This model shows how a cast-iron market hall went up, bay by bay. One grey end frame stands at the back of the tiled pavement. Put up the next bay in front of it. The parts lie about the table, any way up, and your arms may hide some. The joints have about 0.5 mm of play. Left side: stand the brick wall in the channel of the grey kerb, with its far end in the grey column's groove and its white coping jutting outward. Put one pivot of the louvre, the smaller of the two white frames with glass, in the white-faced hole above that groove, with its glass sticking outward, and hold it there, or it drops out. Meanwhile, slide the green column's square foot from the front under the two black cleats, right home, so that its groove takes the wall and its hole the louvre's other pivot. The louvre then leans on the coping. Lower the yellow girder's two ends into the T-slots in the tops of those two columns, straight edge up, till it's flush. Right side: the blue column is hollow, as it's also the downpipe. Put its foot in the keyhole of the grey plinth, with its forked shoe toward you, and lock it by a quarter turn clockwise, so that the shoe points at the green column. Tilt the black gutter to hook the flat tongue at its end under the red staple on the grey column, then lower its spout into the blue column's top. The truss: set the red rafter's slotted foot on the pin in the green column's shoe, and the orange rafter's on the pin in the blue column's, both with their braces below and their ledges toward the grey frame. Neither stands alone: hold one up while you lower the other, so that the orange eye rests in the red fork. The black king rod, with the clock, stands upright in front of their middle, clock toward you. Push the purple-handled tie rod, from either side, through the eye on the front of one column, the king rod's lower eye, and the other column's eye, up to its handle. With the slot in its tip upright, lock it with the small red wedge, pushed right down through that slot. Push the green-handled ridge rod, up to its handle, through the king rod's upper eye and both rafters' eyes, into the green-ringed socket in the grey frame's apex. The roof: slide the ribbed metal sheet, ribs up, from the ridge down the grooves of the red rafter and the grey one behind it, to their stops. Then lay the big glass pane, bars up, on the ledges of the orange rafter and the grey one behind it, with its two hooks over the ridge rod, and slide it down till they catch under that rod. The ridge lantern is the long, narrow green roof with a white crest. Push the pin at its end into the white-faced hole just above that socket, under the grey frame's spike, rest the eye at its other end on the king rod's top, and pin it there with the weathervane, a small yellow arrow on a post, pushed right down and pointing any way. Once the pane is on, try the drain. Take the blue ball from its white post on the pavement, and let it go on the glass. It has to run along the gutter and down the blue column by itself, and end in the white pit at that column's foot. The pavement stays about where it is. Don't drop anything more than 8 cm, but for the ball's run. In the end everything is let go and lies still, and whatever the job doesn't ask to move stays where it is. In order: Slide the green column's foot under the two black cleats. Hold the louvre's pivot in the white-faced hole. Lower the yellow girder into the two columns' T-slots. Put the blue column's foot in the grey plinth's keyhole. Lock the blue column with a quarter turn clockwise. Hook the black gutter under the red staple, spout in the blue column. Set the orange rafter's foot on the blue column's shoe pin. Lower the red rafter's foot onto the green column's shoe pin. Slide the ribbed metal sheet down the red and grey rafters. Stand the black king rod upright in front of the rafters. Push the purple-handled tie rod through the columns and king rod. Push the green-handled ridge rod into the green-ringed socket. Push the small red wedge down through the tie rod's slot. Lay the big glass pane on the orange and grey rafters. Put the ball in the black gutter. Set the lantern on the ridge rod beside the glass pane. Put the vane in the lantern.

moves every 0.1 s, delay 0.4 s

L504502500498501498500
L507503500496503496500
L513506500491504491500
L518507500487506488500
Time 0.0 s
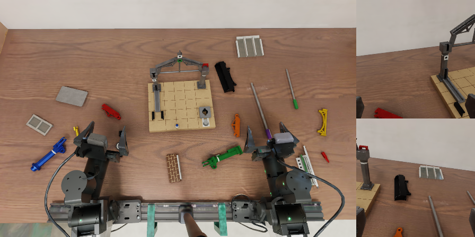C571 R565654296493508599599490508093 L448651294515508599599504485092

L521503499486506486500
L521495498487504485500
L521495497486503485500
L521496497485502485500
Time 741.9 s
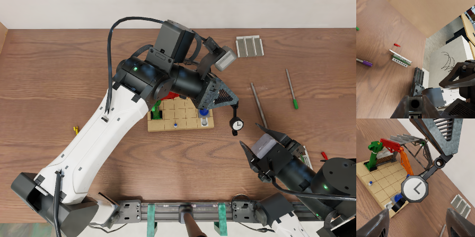C571 R540619279449538577562453563050 L532612298591539485517433427012

R504502499499500500500 L466526510532506502490
R508507501497502500500 L466528511533506503490
R514518504492506500500 L467528512533506503490
R518528505488508500500 L467528512532506503490
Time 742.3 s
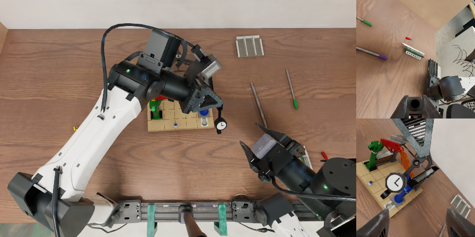C571 R540619279449538577561453563050 L523622300589544489517446417012

R513525504489505500500 L476520509525504503490
R513532506486505500500 L477519509523504503490
R514540508483506500500 L476519509523504503490
R512537508485505500500 L478517508519503503490
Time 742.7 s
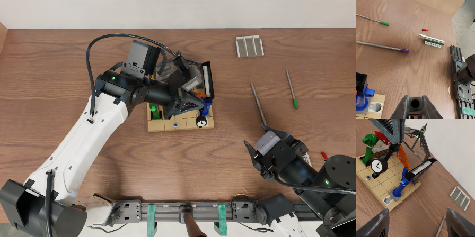C571 R546622280456543579567457560050 L512632303588547497513471405012

R513539507484506500500 L483512511515503503490
R517542507482507500500 L488508515513502502490
R515538506484506500500 L490506514510501502490
R516540506484507501500 L494506514506501502490
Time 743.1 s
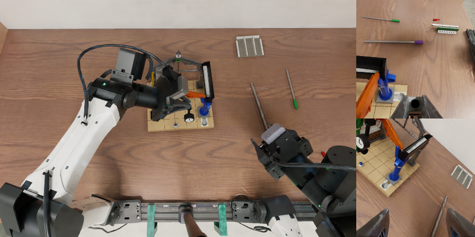C571 R552629283465553577573464558050 L506638305587549503510490401012

R517541506483508501500 L496507515503500502490
R514537504485506501500 L496504514
R517539504484508501500 L497500512
R522541504483510501500 L497498510
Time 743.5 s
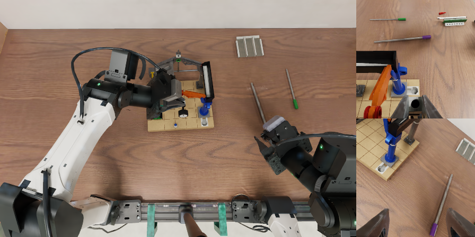C571 R557637286473563572579472554050 L503639308587549506507500400012

R518536502485509501500 L497499509
R519538503484509500500 L497499509
R522539504484511500500 L497499509
R520535503486510500500 L498499509
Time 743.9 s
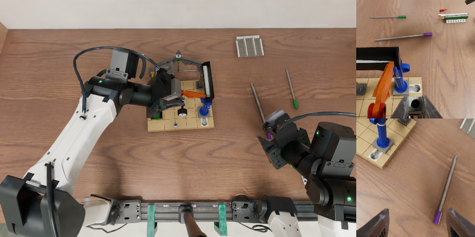C571 R563646288479573565584480550050 L503640309586550506507499400012

R522537502485512500500 L498499509
R524538503484513500500 L498499509
R520534502486512501500 L498499509
R521536501485513501500 L498499509
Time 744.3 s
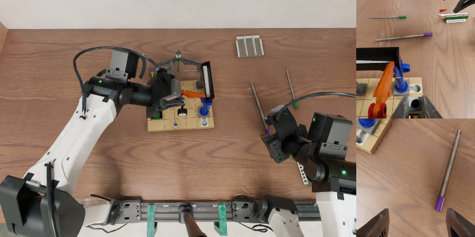C571 R569656291485583553589487545050 L503640309586550506507500400012

R523535502486513500500 L497500507
R520531501487512500500 L498501504
R519528500488511500500 L499500502
R518521502491510500500
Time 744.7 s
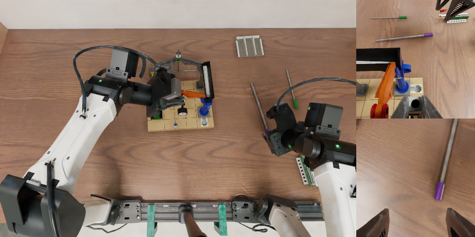C571 R574665293490590542593493537050 L503640310586550506507500400012

R517519503492510500500
R515514504494509499500
R514509506496508499500
R511505505498506499500
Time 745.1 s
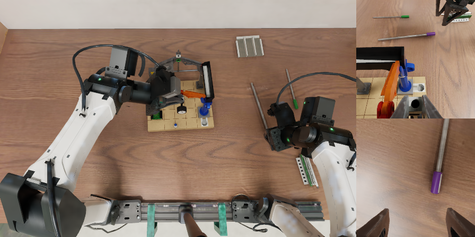C571 R579675294494596528596498528050 L502640311586550507508501400012

R510505504498505500500
R510505504498505500500
R510506505498505500500
R510506504498505500500
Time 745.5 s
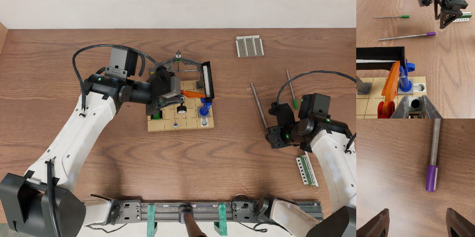C571 R582679294496598521598499522050 L502640311586550507508501400012

R510506504498505499500
R509503504499504499500
R507501503500504500500
R506500503501503500500
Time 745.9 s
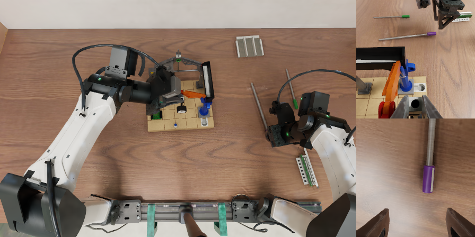C571 R583681295496598518598501520050 L502640311586550507508501400012

R505500502
R505500502
R505500502
R505500502
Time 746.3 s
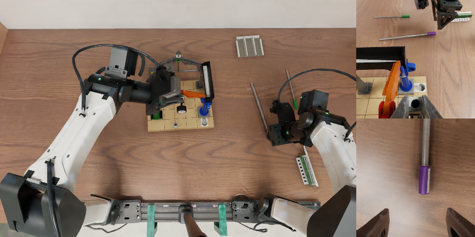C571 R584682295497599517598500518050 L502640311586551507508501400012

R505500502
R505500502
R503500502
R502500501
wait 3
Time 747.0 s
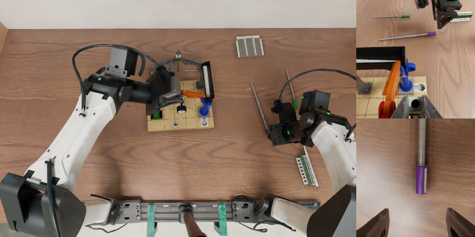C571 R585682295497598517599500516050 L502640311586551507508501400012

hold
R500505502
R500510503
R499518502500499500500
R498523499
R495527493496498501500
R494524488494498502500
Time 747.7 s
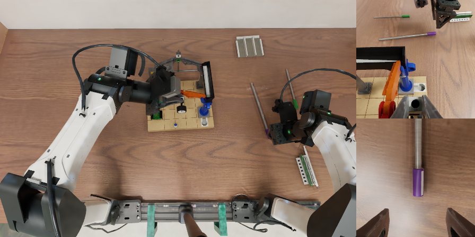C571 R586682297498598519599499516050 L502640311586551507508501400012

R494521488495498501500
R494519490496498501500
R493520489496498501500
R493520488496498501500
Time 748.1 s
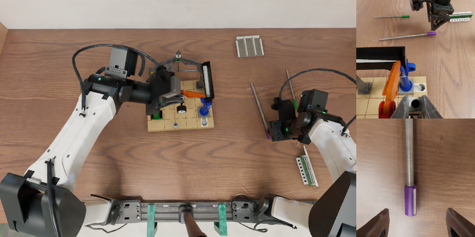C571 R587687300498598521599498516050 L502640311586551507508501400012

R493519488496498501500
R493515487495499501500
R493515487495499502500
R493516488496499502500
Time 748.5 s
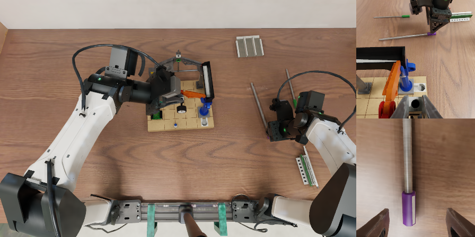C571 R588690301499598522599498516050 L502640311586551507508501400012

R493515488496499501500
R493513487495499501500
R494510487496499501500
R493510488496499501500
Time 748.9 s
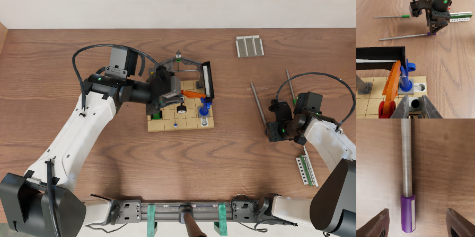C571 R588692302499598522599498516050 L502640311586551507508501400012

R493509488496499501500
R493509488496499501500
R493509488496498501500
R493509488496498502500
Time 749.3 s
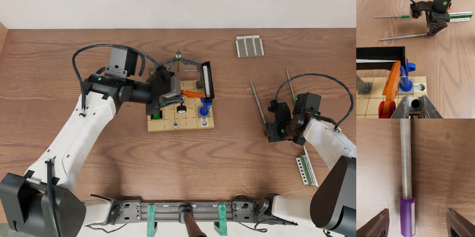C571 R588693301499598521599498515050 L502640311586551507508501400012

R493509488496498502500
R493509488496498501500
R493509488496498501500
R494509488496498501500
R494509488496499501500
R494509488496498501500
R493509488496498501500
R493509488496498501500
R494509488496498501500
R493510486495498501500
R492512483495498502500
R493510486496498501500
R493508489496498501500
R494507490497498501500
R494507490497498501500
R494507491497498501500
R494507490497498501500
R494507490497499501500
R495507490497498501500
R495507490497499501500
R494507490497498501500
R494507490497498501500
R494507490497498501500
R494507490497498501500
R494507490497498501500
R494507490497498501500
R495506491497499500500
R496504494
R497502497
R497502497
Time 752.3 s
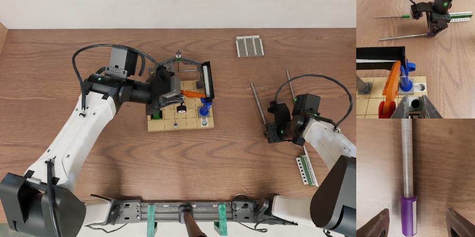C571 R587694300498598520599499515050 L502640311586551507508501400012

R497502498
R497501498
R497501498
R497501498
R497501498
R497501498
R497501499
R498500500
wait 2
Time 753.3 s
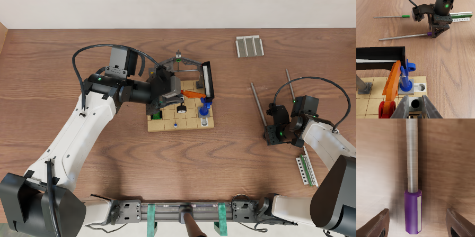C571 R587695298498598518599500516050 L502640311586551507508501400012

hold
R500500500500500500460
R500500500500500500460
R500500500500500500471
R500500499500500500487
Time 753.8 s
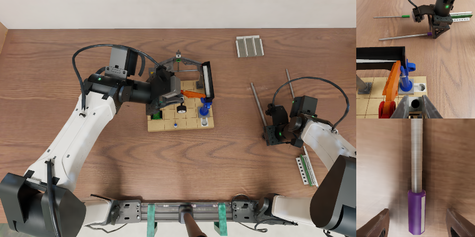C571 R586695298497598518599500516050 L502640311586551507508501400012

R500500500500500500488
R500500500500500500488
R500500499500500500488
hold
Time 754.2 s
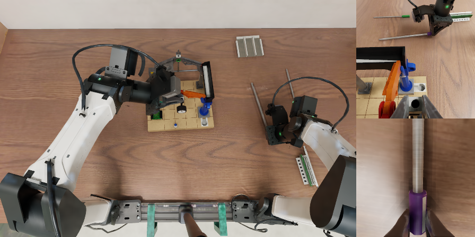C571 R586695298498598518599499516013 L502640311586551507508501400012

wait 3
R500492500 L500500501
R500483500 L500501502
R502469501502498500490 L500501504
R506457505504496500490 L499500504
R512456512510489498490 L499499503
R517461516514484497490 L500499502
R517468511514479497490
R515472508514476497490
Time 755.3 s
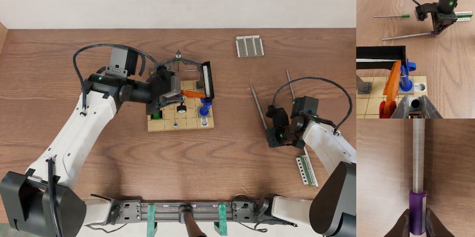C571 R585690294496599512598502518013 L502640312586551507508501400012

R514471508515474496490
R513471507515474495490
R512472506515473494490
R511472504515473493490
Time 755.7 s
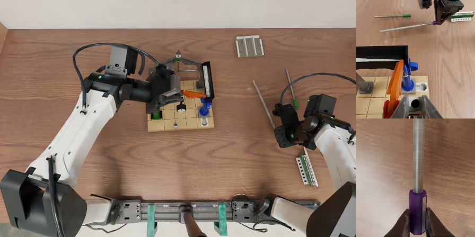C571 R590683295497597522595496532013 L502640312586551508508501400012

R511472503514474492490
R510473502514474491490
R510473502514474490490
R510473501514475489490
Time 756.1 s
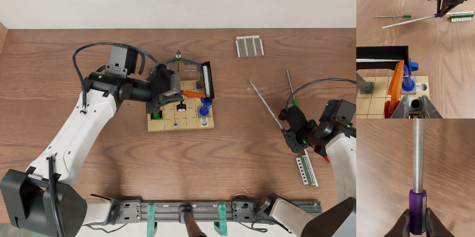C571 R595677294496594533584485552013 L502640312586551508508502400012

R508474502514475488490
R507474504514475488490
R501479514514475489490
R496482524514474490490
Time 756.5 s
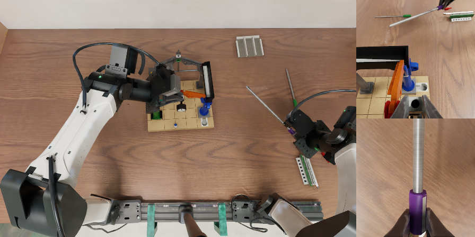C571 R599672293497591542569471567013 L502640312586551508508502400012

R492484534515474492490
R488488538514474494490
R483489540514474495490
R481487540514475494490
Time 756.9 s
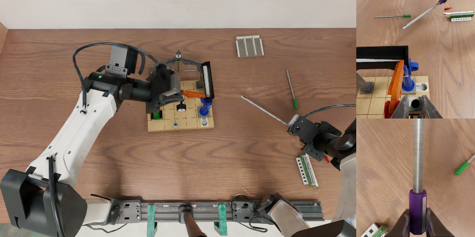C571 R601667295498586552548455576013 L502640312586551508508502400012

R481485538514476495490
R482486534513479496490
R485485530512482497490
R487484525511485497490
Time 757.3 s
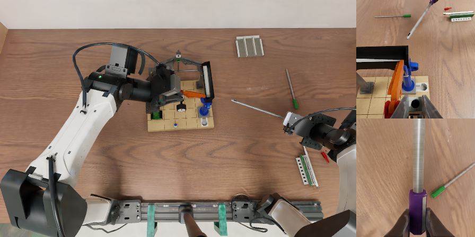C571 R598667305491580560525444579013 L502640312586551508508502400012

R488484522510487498490
R490484520509489498490
R490485518508491499490
R492485518508492499490
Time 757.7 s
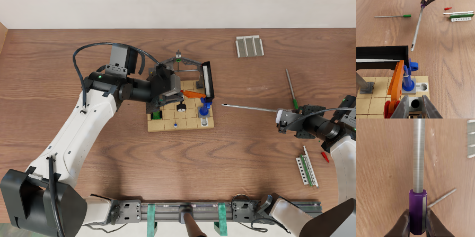C571 R593668312483575564508437577013 L502640312586551508508502400012

R493486516507493500490
R492487513506494500490
R491487512506494500490
R492487511505495501490
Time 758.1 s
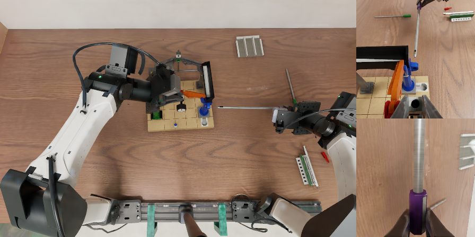C571 R590667316480573566500433574013 L502640312586551508508502400012

R495488509505496501490
R497488509504497501490
R497488508504497501490
R497488508504497501490
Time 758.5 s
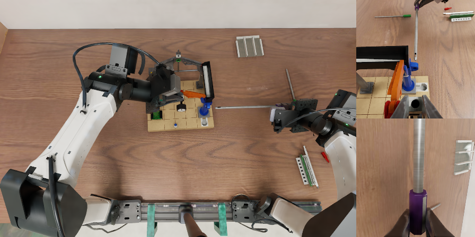C571 R588667317478572566497432573013 L502640312586551508508502400012

R498488508504497501490
R498488508504497501490
R498488508504497501490
R498488508504498501490
R498488508504498501490
R498489508504498501490
R498489508504498501490
R498489508504498501490
R499490507503498501490
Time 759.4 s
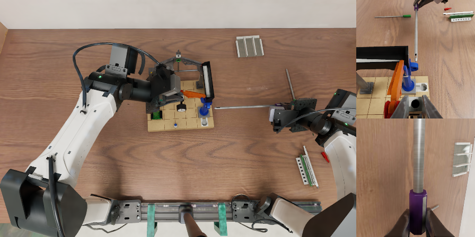C571 R588666317478571566496431573013 L502640312586551507508501400012

R499490507503498501490
R499492506503499501490
R499494504
R499495504
R499495503
R499495503
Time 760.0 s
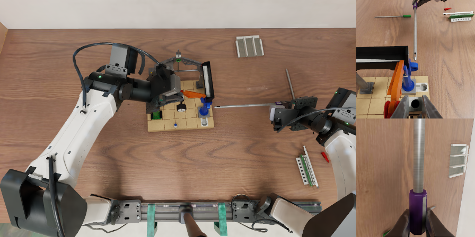C571 R588665318477570567496430571013 L502640312586551507508501400012

R499495503
R499495503
R499495503
R500496503
R500496503
R500497502
R501498502
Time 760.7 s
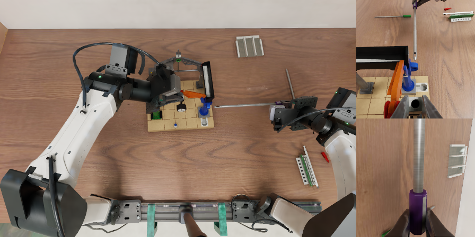C571 R588665319476570568496430571013 L502640312586551507508501400012

R501498502
R501498502
hold
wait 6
R497500499
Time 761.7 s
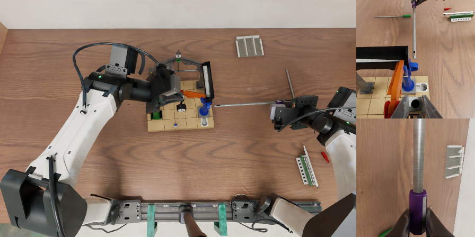C571 R588664319476569569496429570013 L502640312586551507508501400012

R494500498499501500490
R494500498
R494500497
R495500495
R496500495499502498490
R499502494499503498490
